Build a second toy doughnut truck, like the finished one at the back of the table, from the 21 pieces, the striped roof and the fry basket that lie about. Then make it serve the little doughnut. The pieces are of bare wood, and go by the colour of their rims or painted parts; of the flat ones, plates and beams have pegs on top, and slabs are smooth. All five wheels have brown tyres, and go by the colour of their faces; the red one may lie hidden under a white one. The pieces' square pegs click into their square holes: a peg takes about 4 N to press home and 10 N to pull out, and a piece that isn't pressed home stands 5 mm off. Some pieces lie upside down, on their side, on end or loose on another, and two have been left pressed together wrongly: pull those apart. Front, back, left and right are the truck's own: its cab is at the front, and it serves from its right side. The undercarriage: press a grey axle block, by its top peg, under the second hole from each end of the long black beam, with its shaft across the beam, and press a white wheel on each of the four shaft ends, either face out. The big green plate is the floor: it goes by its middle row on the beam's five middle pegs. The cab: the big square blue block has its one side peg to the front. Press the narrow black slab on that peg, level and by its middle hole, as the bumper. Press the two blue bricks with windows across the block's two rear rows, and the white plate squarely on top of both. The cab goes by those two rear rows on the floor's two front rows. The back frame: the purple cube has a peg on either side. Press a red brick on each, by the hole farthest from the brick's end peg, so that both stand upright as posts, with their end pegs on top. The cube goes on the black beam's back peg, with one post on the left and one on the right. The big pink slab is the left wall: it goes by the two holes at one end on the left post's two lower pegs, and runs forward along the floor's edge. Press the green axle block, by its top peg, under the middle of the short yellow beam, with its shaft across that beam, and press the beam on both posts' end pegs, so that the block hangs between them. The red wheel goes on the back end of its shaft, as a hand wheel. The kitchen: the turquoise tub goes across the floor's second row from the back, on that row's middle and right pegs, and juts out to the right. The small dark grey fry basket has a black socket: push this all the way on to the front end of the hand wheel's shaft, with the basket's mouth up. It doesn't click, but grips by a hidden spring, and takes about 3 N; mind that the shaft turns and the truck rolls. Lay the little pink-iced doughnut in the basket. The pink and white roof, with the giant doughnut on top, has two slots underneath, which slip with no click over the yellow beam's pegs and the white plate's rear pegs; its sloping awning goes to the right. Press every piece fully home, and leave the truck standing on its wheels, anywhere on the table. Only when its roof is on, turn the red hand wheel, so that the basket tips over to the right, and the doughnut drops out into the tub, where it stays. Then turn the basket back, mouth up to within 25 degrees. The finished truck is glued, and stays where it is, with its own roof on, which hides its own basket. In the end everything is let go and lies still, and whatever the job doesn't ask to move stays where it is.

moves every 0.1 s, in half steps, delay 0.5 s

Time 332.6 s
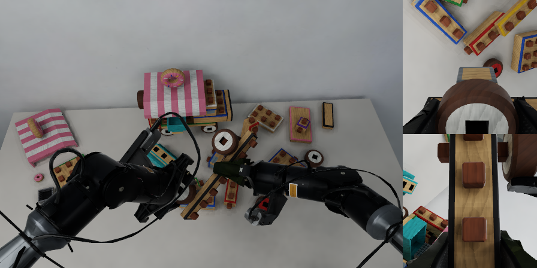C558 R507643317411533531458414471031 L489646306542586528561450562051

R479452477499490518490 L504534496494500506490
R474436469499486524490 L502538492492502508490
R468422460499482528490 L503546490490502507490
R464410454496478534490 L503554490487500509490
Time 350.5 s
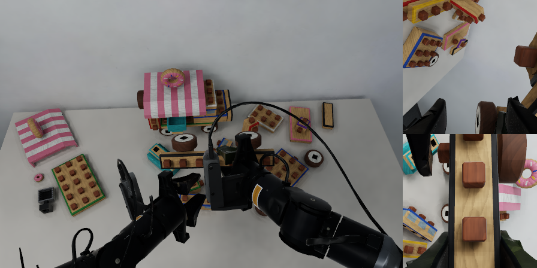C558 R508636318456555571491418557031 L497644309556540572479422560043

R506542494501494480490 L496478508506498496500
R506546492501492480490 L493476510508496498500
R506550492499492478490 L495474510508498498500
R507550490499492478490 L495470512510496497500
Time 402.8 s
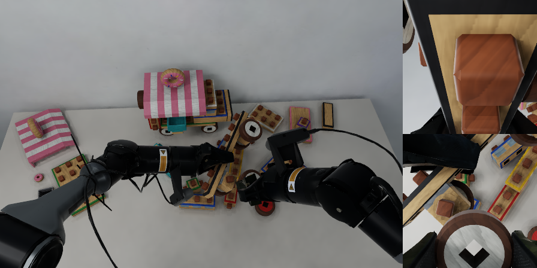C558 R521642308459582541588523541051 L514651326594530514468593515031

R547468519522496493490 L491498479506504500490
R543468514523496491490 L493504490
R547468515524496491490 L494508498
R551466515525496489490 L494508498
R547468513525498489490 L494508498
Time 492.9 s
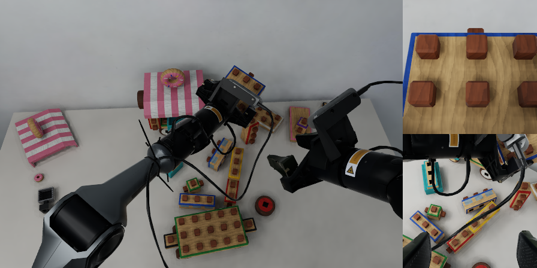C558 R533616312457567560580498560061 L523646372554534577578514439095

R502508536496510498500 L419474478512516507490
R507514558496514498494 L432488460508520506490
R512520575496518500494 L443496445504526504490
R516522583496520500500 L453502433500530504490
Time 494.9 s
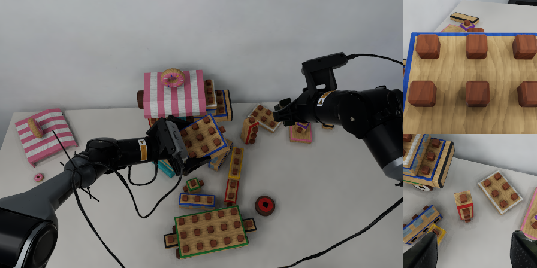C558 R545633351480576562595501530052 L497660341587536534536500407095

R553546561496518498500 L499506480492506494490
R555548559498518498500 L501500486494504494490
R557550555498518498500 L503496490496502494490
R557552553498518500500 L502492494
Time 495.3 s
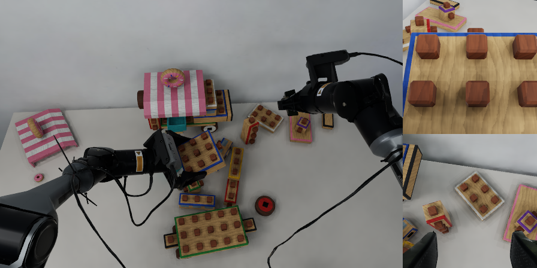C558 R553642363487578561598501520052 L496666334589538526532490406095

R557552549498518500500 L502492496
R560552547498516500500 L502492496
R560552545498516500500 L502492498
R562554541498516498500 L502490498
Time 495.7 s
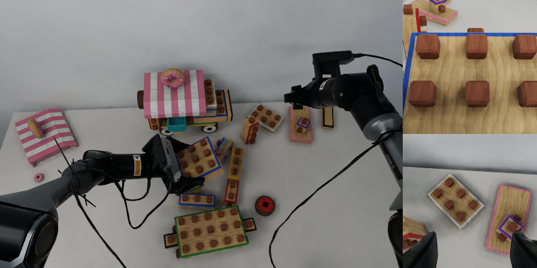C558 R560650371493580559599500512052 L495668332589538523530487406095

R562556539498516498500 L502490498
R562556537498516498500 L502490498
R562558533498516500500 L504490498
R564558531498516500500 L504490498
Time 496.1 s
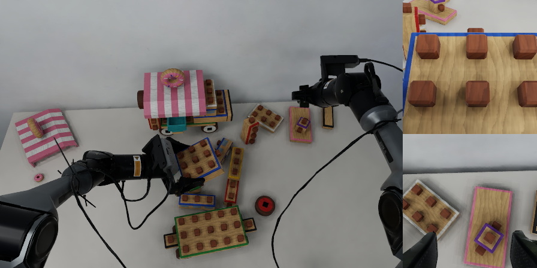C558 R569659378498582557600501502052 L495668332589538523530486406095

R565558529500516500500 L504490496
R561554525500514500500 L504490496
R555548521500512498500 L504490498
R547540517500510498500 L504490496
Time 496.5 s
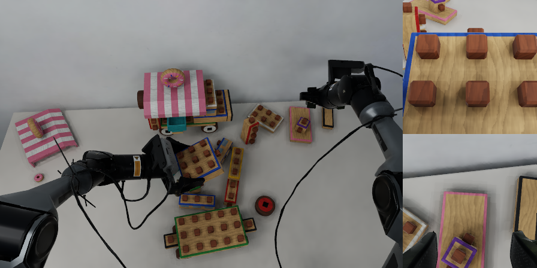C558 R580671384504584554600500493052 L495668332589538523530486406095

R539532516500510498500 L504490498
R525518511502506500500 L504490496
R519516511 L504490496
R515514511502504498500 L504490498
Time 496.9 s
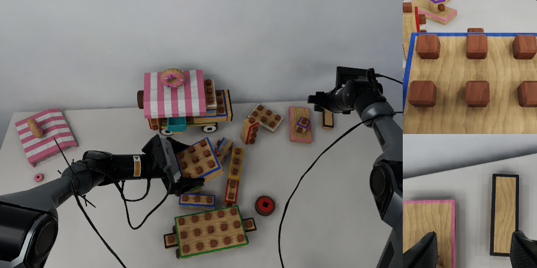C558 R588680387507585552599501486052 L495668332589538523530486406095

R515516513 L504490498
R513516511 L504490496
R513514511 L502490498
R511512511 L504490498
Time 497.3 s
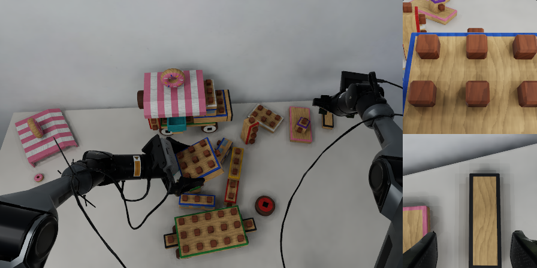C558 R593685388509586551598500482052 L495668332589538523530486406095

R509512513 L504490498
R507510512 L504490496
R505506510 L504490496
R506502506 L504490498
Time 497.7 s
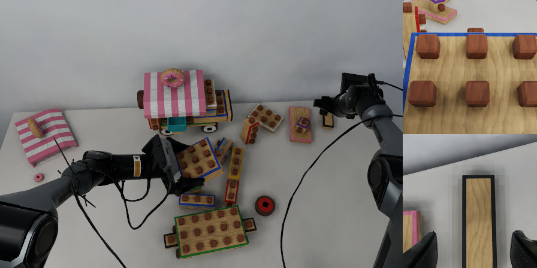C558 R595687389510586550598500481052 L495668332589538523530486406095

R504498504 L504490498
R504498504 L504490498
R504498504 L504490498
R504498504 L504490498
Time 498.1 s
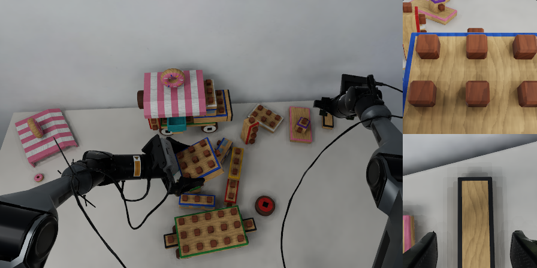C558 R595689390510586550598500481052 L495668332589538523530486406095

R504498504 L502492498
R504498504 L502494500
R504498504 L500496500
R504498504
R504500502
hold
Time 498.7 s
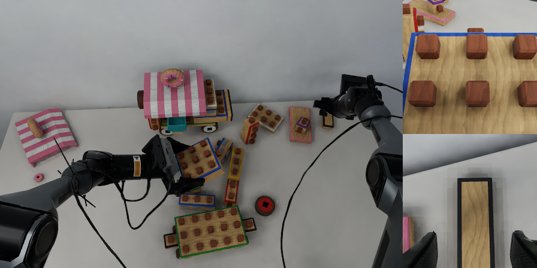C558 R595689390510586550598500481052 L496667332590537522529486405095

hold
hold
hold
R502506502
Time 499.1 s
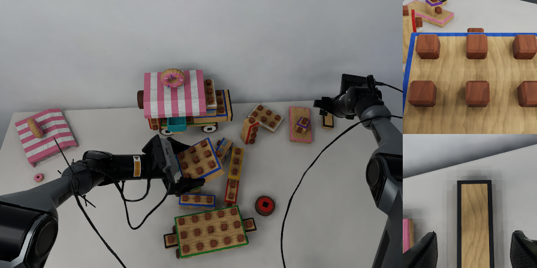C558 R595689391510585551598500481052 L496667331590537522529486405095

R502510506
R503518512
R505524516500502500500
R505526518
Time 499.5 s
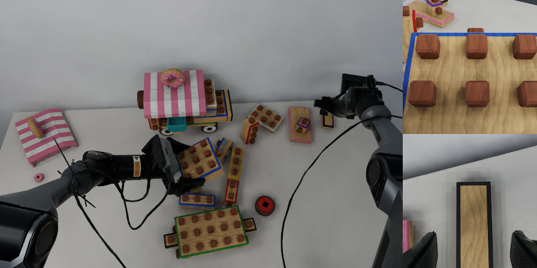C558 R596689391510585551598500481052 L496667332590536523530485406095

R505526518
R503522516
R501518514
R501512510
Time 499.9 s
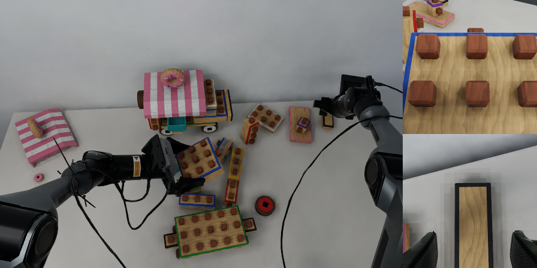C558 R596692392511585551598500481052 L496667332590536523530485406095

R502508508
R500504506
hold
R500498502500500502460
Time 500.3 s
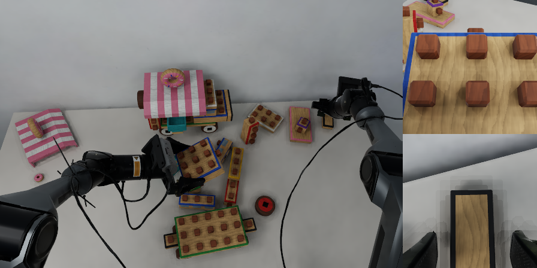C558 R597696395511586551598499480052 L496667332590536523530485406095

R500498502500500500460
R500498500500500500463
R498498500500500502470
R498498500500500502470
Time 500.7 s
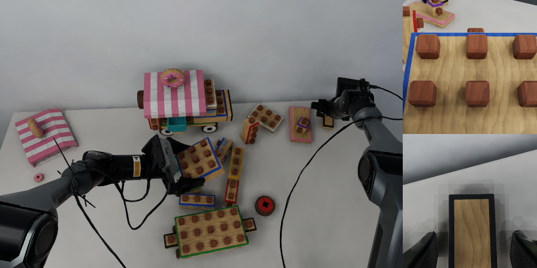C558 R597698395511586551598499480052 L496667332590536523530485406095

R498498500500500502470
R498488498
R496478498
R490454497
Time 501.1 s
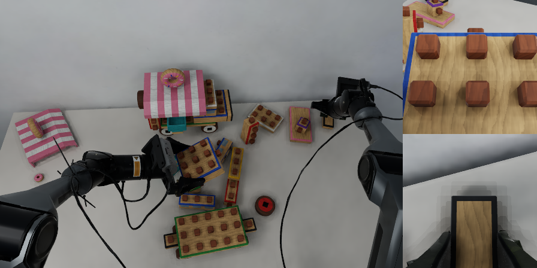C558 R597698396511585551598499480031 L496667332590536523530485406095

R482430493500498504490
R457406484499494512490
R429392478499490518490
R412410469497486522490
R404432465495484524490
R402452461491484524490
R402474453489482525490
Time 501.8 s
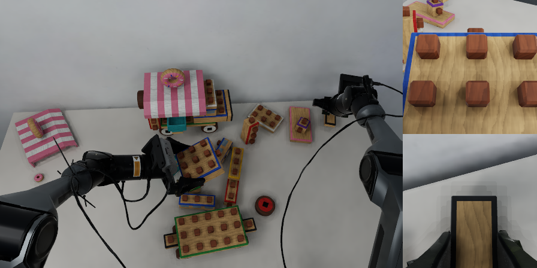C558 R597691395510585551598501479031 L496667332590536523530485406095

R401486449487482527490
R401490447486480529490
R399488447488480529490
R399486445488480531490
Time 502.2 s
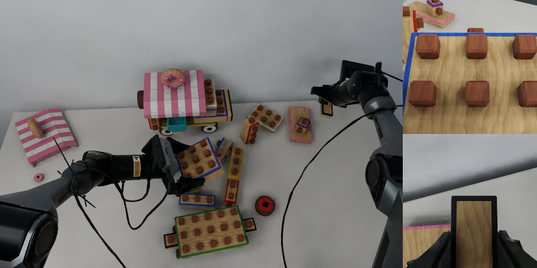C558 R585677392497586552598512485031 L496667332590536523530485406095

R401482445488480529490
R401478445490480532490
R403474443490480532490
R403472443492480532490
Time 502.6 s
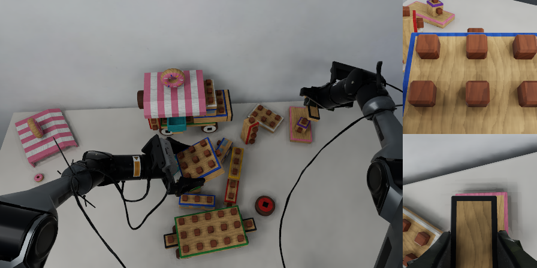C558 R572675385481587546596526491031 L496667332590536523530485406095

R403468443492480532490
R405464441494480532490
R407462441494480532490
R409458439496480532490
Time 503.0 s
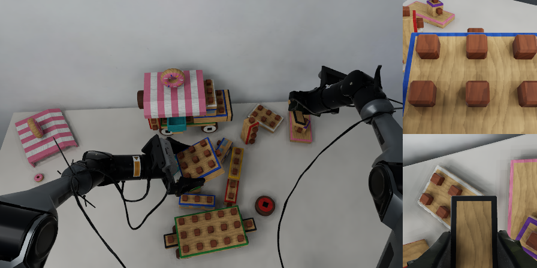C558 R559672378464584540591540497031 L496667332590536523530485406095

R409454437496480534490
R413452437496480534490
R406442431498478538490
R400432425498476544490
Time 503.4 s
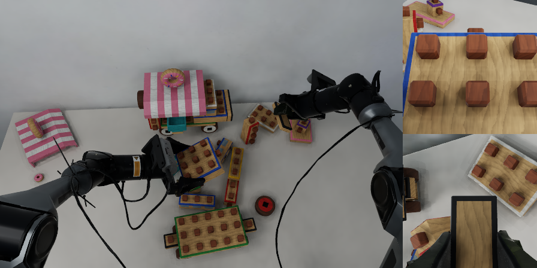C558 R547667371449578536584554502031 L496667332590536523530485406095

R396420418499474548490
R398412416501476550490
R410442417495484550490
R422472420490490546490
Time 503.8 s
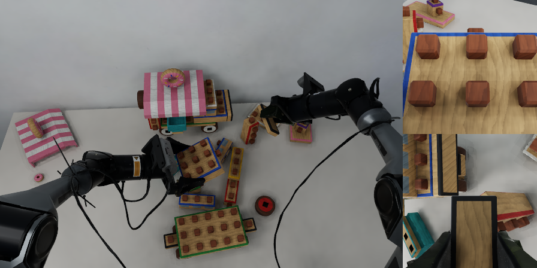C558 R536661364435569532574567506031 L496667332590536523530485406095

R445490441490494532490
R460508454489498521490
R470514462489500515490
R476520467489500511490
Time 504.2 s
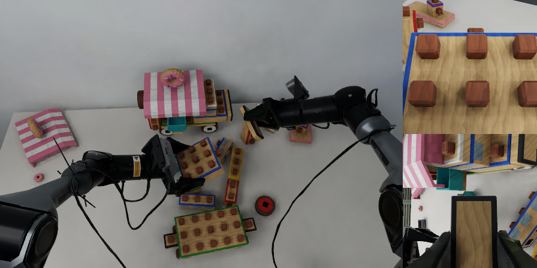C558 R521650352416549525552585510031 L496667332590536523530485406095

R480520471491500510490
R483510479496500508490
R479504481498498506490
R477502483
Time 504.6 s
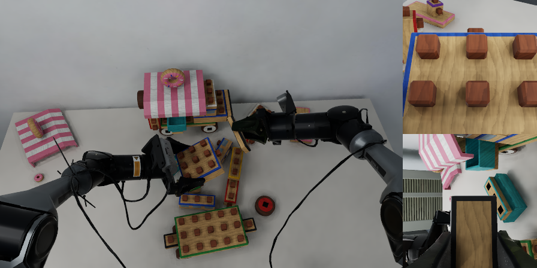C558 R517652347412542523544590504031 L496667332590536523530485406095

R475502483500498504490
R475502483
R479500483
R479496485500496506490
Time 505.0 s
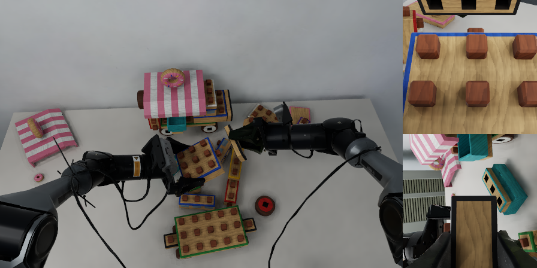C558 R515656344412541523542591499031 L496667332590536523530485406095

R479496485500496506490
R481494485500496506490
R485496487
R487496487
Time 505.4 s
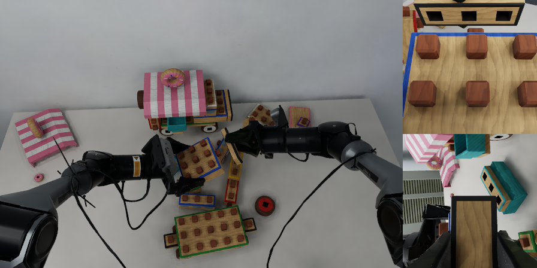C558 R513658343412542523542591498031 L496667332590536523530485406095

R489494489
R489496489
R489496487
R489494487
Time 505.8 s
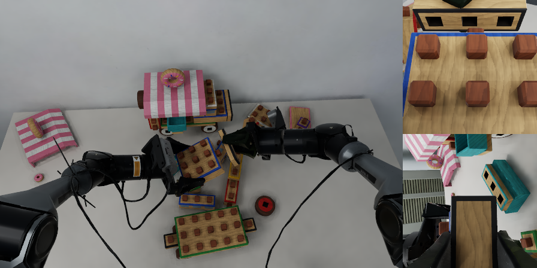C558 R512658343412541523542591498031 L496667332590536523530485406095

R489494489
R489494489
R489494489
R489494487
R489494487
R491496489
R492496492
R492494492
R492496492
R492496492
R492496492
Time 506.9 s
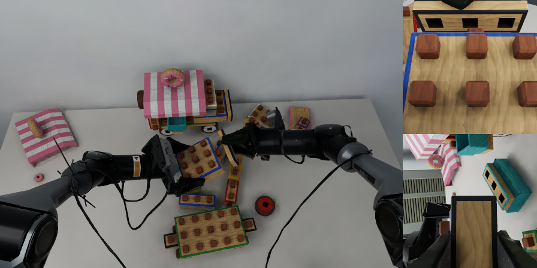C558 R511658342412541523541591498031 L496667332590536523530485406095

R492494492
R492494492
R494496492
R494496492
R494496492
R494496492
R494496492
R493496490
R490498491
R489498489502496502490
R488496491504496502490
R490496491
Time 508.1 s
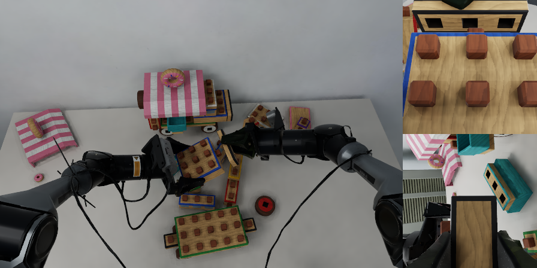C558 R511658342411540523541591498031 L496667332590536523530485406095

R492496494502496500490
R494496496
R496496496
R498496498
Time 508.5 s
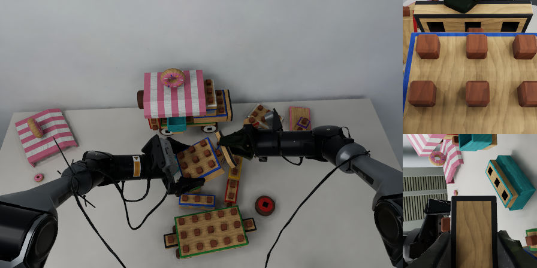C558 R509658341411539522540592499031 L496667332590536523530485406095

hold
R500496498
hold
hold
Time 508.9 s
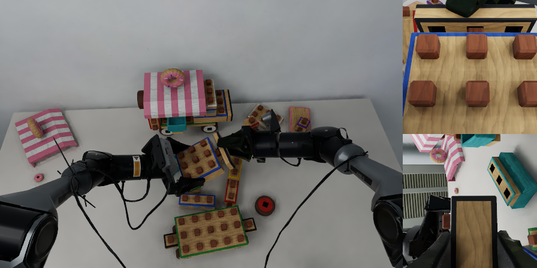C558 R509658340410539521540592500031 L496667332590536523530485406095

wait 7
R504496502
R510494505
R508494504
R506496506
R506498508
R504500508
R502502508
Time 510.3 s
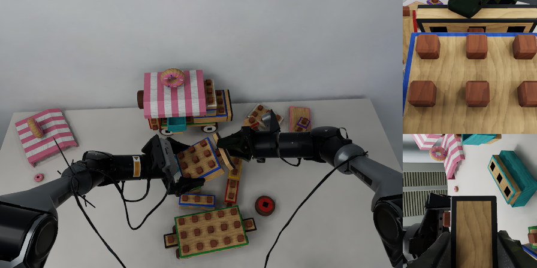C558 R509657340410539520540592501031 L496667332590536523530485406095

R502504508
R504504508
R504504506
R504504506
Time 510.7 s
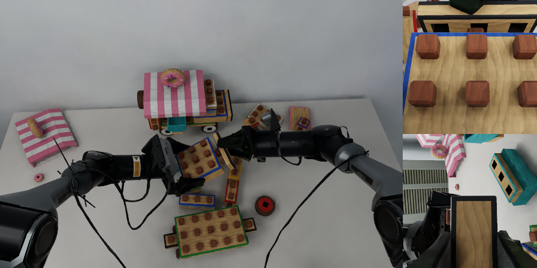C558 R509657340410539519540592501031 L496667332590536523530485406095

R504504506
R504504506
R504504506
R502504506
R502504506
R502504506
R502504506
R502502506
R502502504
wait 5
R502504504
R502506504500504500490
R502506504
R502504502
R502506500
R502506498
R502506498
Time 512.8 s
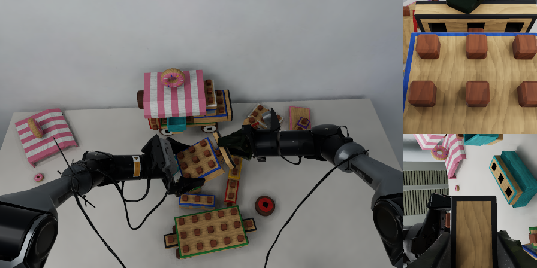C558 R509657341410539520540592501031 L496667332590536523530485406095

R502506498
R502506498
R502506498
R502506498
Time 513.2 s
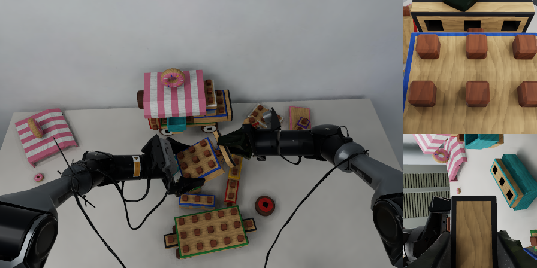C558 R509657341410538521539592500031 L496667332590536523530485406095

R500504498
hold
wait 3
R496500496
R494500496500498500490
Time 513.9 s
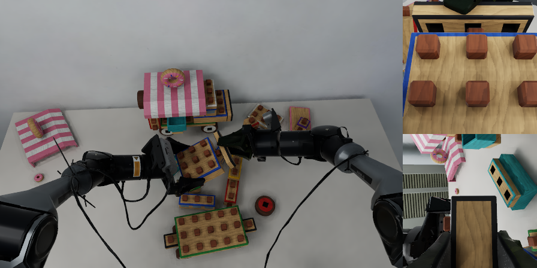C558 R509658341410539521540592500031 L496667332590536523530485406095

R492500496
R492498494
R490498493
R490498493500496500490
R488498491
R488496491
R488496491
R488498491500494500490
R488496491
R488496491
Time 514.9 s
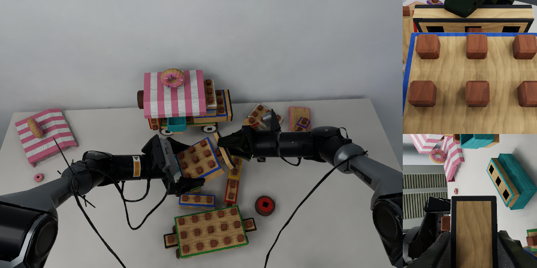C558 R509658341410539521540592500031 L496667332590536523530485406095

R488496491
R488496491
R488496491
R500500500500500500490
R500500500
R504500502
R504500502
R498504496 L504492500502502498490
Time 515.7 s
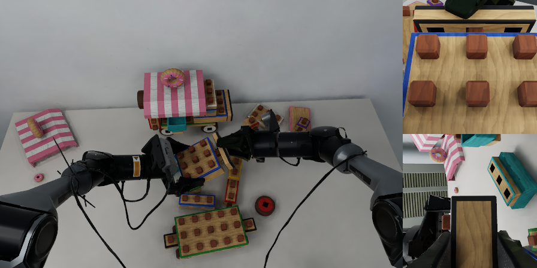C558 R508658340410539520540592501031 L496667332590536523530485406095

R492506492498500500490 L508486500504502496490
R489508485498496500490 L512478501504504494490
R487510479496494500490 L514472501504504492490
R482512469496492502490 L520462501507504490490
R476514461494488502490 L524454499509506486490
R472516456494486502490 L528446499509508484490
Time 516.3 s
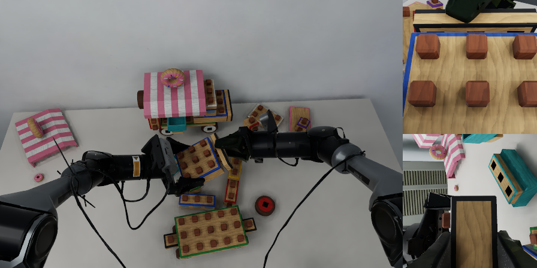C558 R507658340410539520540592501031 L496667332590536523530485406095

R471518450492484502490 L530440500511508483490
R473518450492482502490 L530442498513510485490
R473518450492482502490 L528444497513510485490
R480514463494488500490 L522456499511508489490
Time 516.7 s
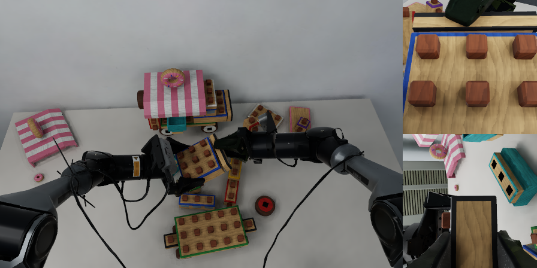C558 R506658339410539520540592500031 L496667331591536522529485406095

R485512473496492500490 L518466499508506492490
R489510479498494500490 L514474501506504494490
R491508483 L510480501506504494490
R493508486498496500490 L510480501506504496490
R495506490 L508484502504502496490
R498506494500498498490 L506490502504502498490
R500504498500500498490 L502494502
R504504502502502498490 L500500502502500500490
R504502504 L498502502
R504502504
R504502502
R504502502
R504502502
R504502504
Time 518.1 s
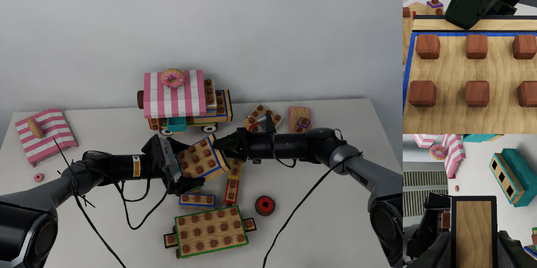C558 R506658339410539520540592501031 L496667332591536523530484406095

R504502502
R504502502
R504502502
R504502502
R504502502
R504502502
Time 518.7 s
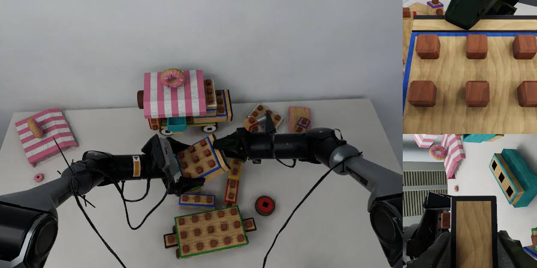C558 R506658339410539520540592501031 L496667332591536523530485406095

R504502502
hold
R502502500500502500514
R502502500500502500511
R502502500500502500509
hold
L498502504
L498502502
